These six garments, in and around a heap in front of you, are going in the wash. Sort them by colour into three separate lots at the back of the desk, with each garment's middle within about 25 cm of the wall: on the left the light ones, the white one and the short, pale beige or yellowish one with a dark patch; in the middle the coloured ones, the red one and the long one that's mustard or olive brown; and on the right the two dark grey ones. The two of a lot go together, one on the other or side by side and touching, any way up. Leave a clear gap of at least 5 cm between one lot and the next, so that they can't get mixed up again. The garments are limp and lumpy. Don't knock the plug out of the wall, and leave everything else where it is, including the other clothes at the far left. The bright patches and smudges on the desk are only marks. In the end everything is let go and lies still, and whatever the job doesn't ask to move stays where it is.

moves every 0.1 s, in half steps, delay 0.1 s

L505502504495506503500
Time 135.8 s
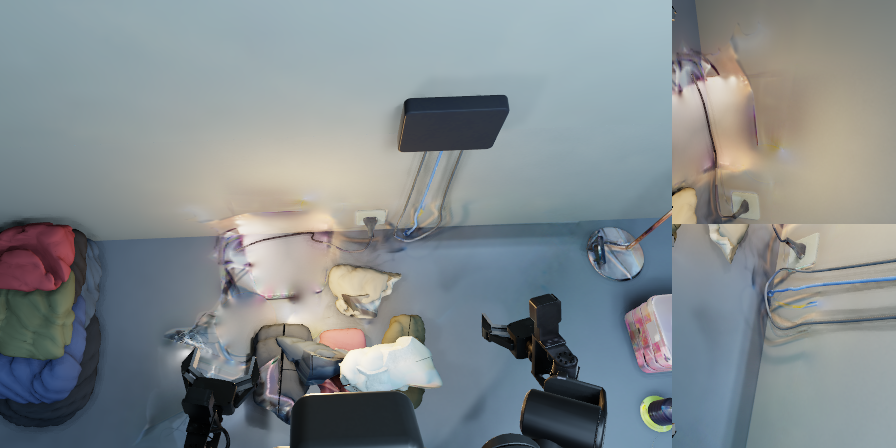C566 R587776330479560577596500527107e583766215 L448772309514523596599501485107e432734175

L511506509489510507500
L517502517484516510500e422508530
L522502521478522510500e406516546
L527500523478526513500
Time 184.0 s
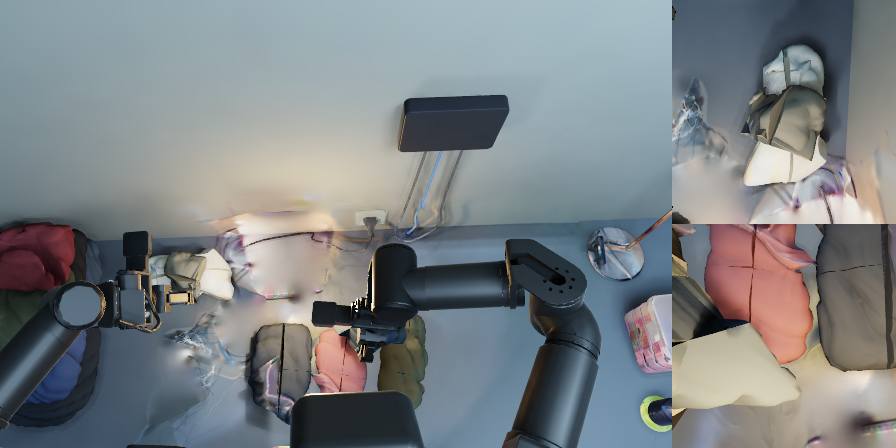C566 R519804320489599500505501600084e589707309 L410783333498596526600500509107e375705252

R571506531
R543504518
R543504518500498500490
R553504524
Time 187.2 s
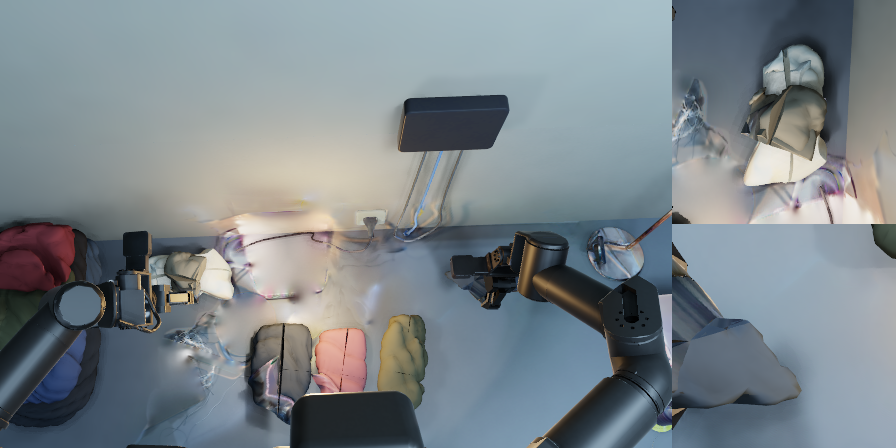C566 R591825353489599499496500600084e615711292 L410783333498596526600500509107e375705252

R509520502
R509516502501498498490
R506512502
R506512502
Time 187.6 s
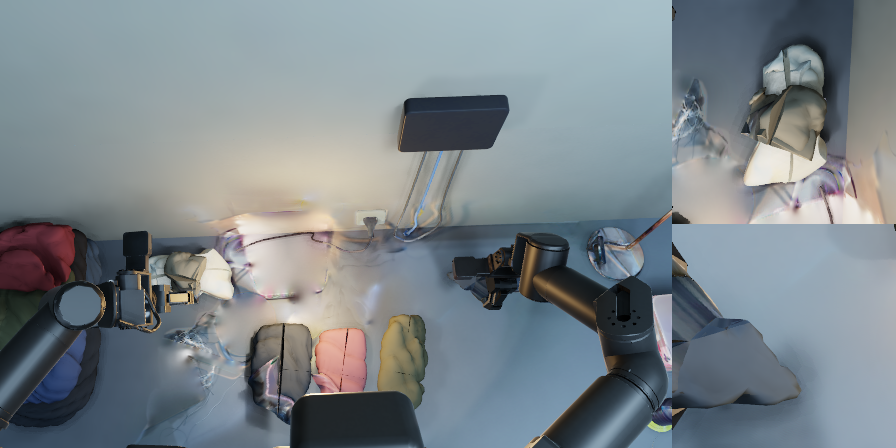C566 R592827354489599500495500600084e614713292 L410783333498596526600500509107e375705252

R507512501
R507512501
R504512501
R503508500498498499524
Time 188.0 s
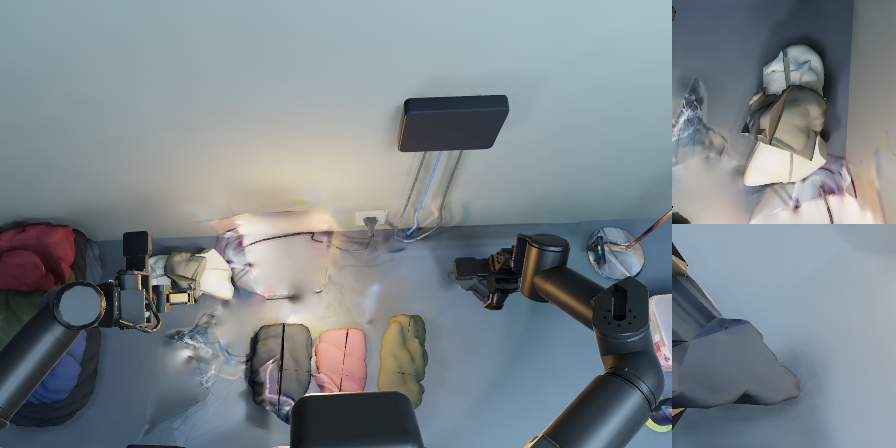C566 R593829354489599500495500600085e613714293 L410783333498596526600500509107e375705252

R501504498498498499524
R503502500500498500521
R501502498500498500507
R504504498
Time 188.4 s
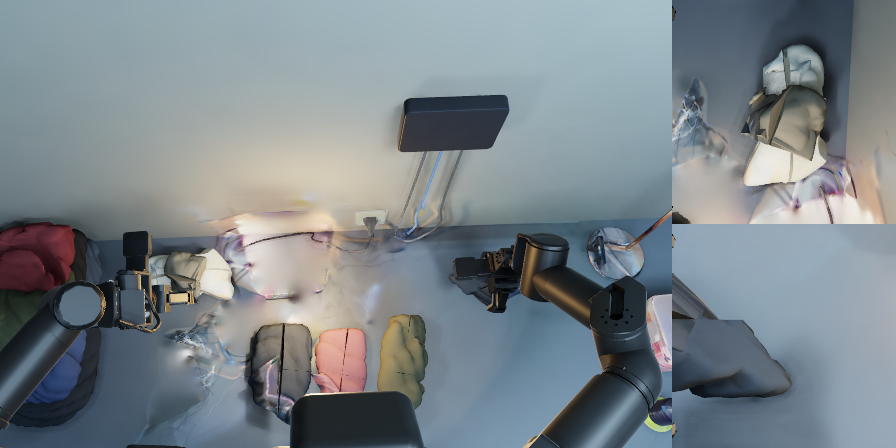C566 R593829354489599499494500600107e613715293 L410783333498596526600500509107e375705252

R504504498
hold
hold
hold
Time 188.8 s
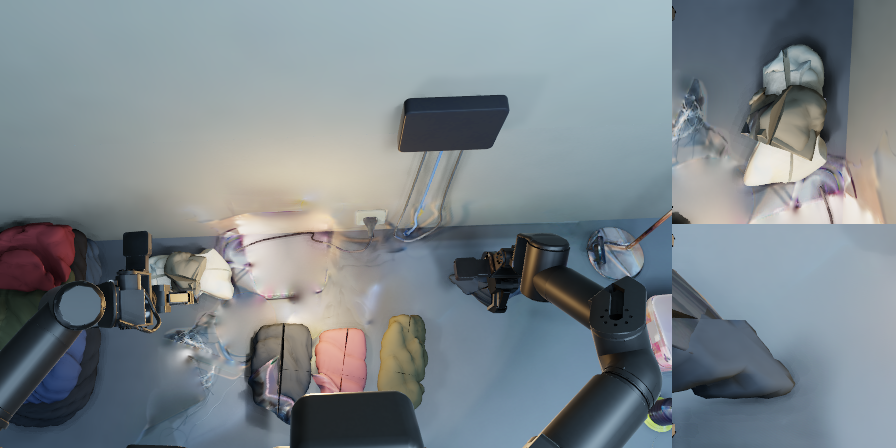C566 R593829354490599499494500600107e613714293 L410783333498596526600500509107e375705252

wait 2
R503476500
R504454501
R506424505
R505410504
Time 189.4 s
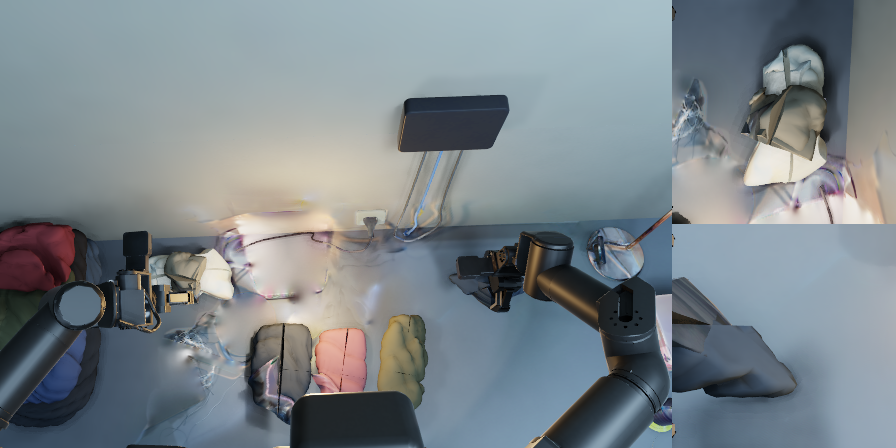C566 R594819353490599498494501600107e617709290 L410783333498596526600500509107e375705252

R490412497502510501500
R475420486503518503500
R461442475503526503500e528484464
R460460473503534503500e522498471
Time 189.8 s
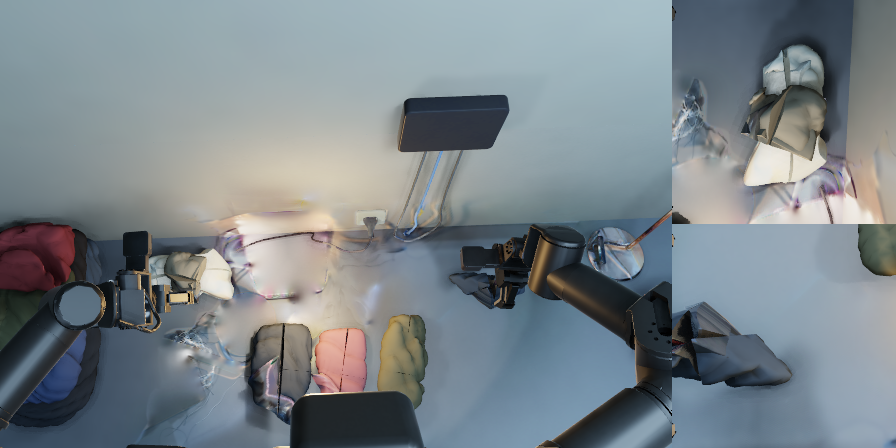C566 R592807350490600501507500600107e622703285 L410783333498596526600500509107e375705252

R449478464502536504500
R449482461500536503500
R447482460500536503500
R449482461502538504500
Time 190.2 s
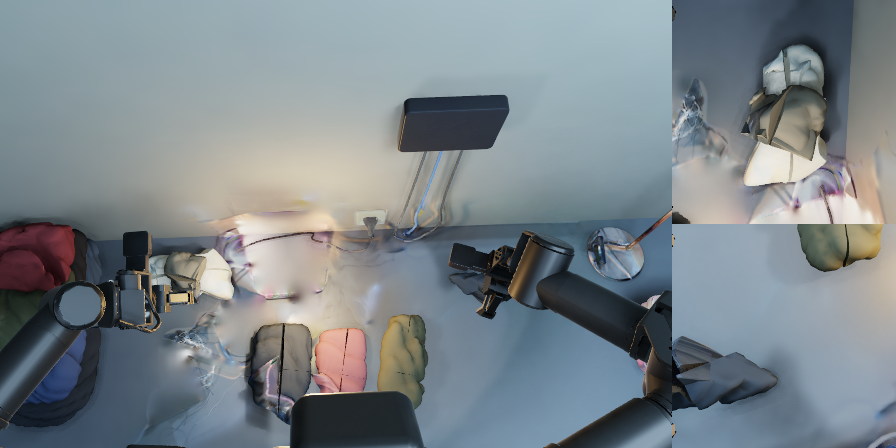C566 R581803342489599505538500593107e624704282 L410783333498596526600500509107e375705252

R450486460500538503500
R451488458500536503500
R449490459500536503500
R450492457500536503500
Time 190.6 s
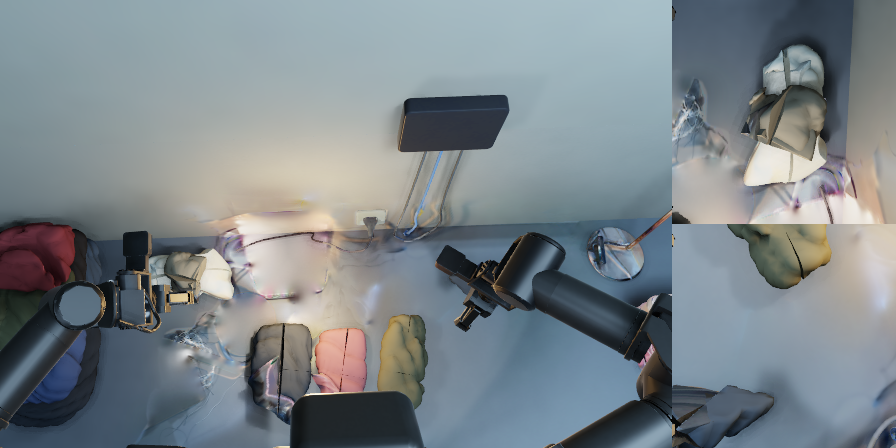C566 R572801334489599508560500580107e624707281 L410783333498596526600500509107e375705252

R453496457502536501500
R457498458502538501500e503530487
R458502456500538503500e506528484
R460504455500538503500
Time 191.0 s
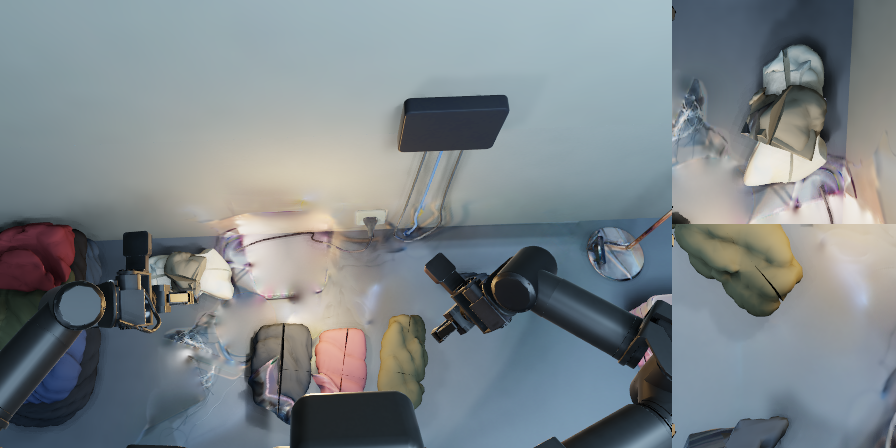C566 R563800326491599512580500560107e624711280 L410783333498596526600500509107e375705252

R461506453500536500500
R462510449500536500500
R459512446499536502500
R459512444499538502500
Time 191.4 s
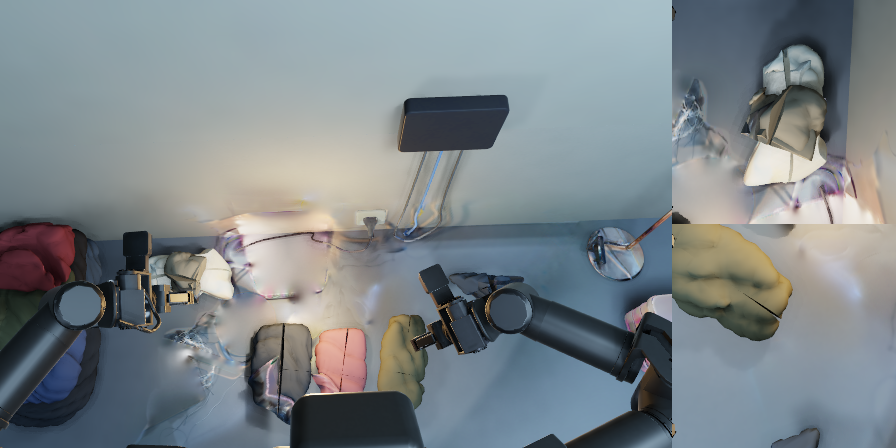C566 R555801318495599516593499536107e625716276 L410783333498596526600500509107e375705252

R457512445499538502500
R456512441497536503500
R456512444497534503500
R462510449499530502500
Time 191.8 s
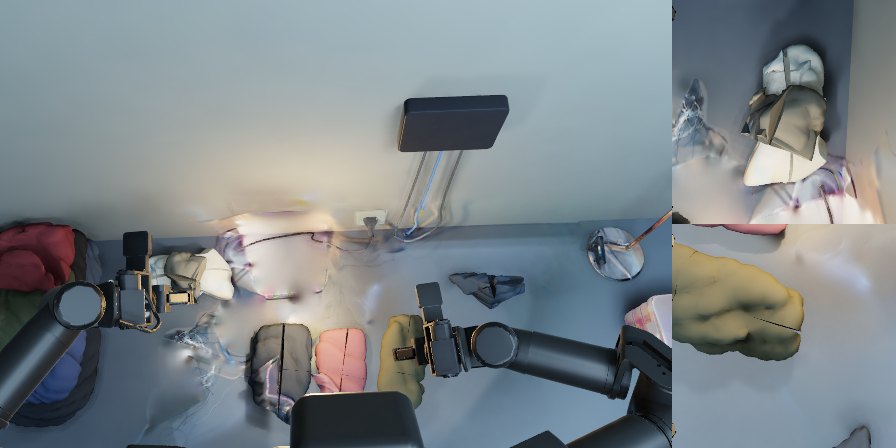C566 R547803309499598517600500508107e624721275 L410783333498596526600500509107e375705252

R470508461499520502500
R475506468499516502500
R481504476500516500500
R482504474499514502500
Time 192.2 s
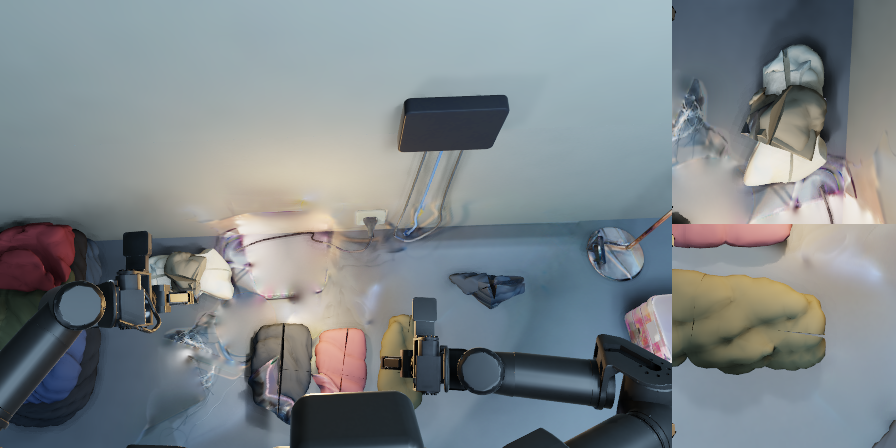C566 R542805303501598518600500492107e622727275 L410783333498596526600500509107e375705252

R486504480499510502500
R487504484498508499500
R491502489
R492500491499504502500
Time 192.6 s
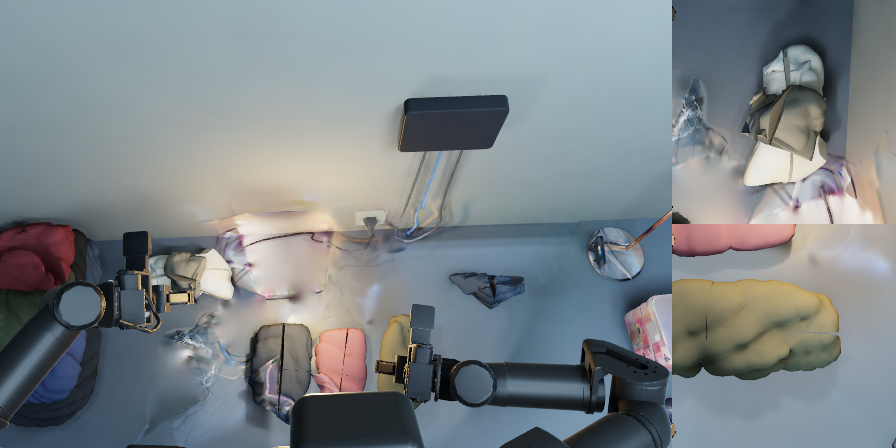C566 R540806300502598517599500487107e620730275 L410783333498596526600500509107e375705252

R495500490500506500500
R493500489500506500500
R491502489499506502500e493498515
R494502492e494494516
